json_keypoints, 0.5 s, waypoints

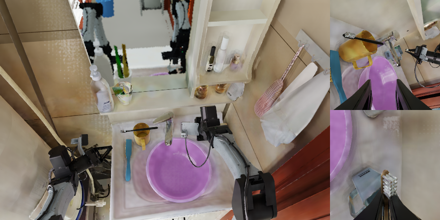R 471 -226 163, 64 3 -77, 77 -5 64, 9. L 390 182 197, 57 -79 -22, -35 -47 81, 31. Camera -26 2 958, 61 -8 -79, -13 -99 0
{"right": {"points": [393.6, -228.9, 254.7, 459.7, -225.0, 153.6, 481.5, -226.5, 171.9]}, "left": {"points": [321.6, 277.3, 222.9, 380.8, 170.0, 217.4, 398.7, 194.0, 176.4]}}

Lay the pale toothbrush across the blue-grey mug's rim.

{"right": {"points": [417.8, -231.1, 228.6, 476.9, -227.7, 123.8, 493.0, -223.6, 134.9]}, "left": {"points": [321.6, 277.2, 222.8, 380.9, 170.0, 217.0, 398.6, 193.9, 176.3]}}
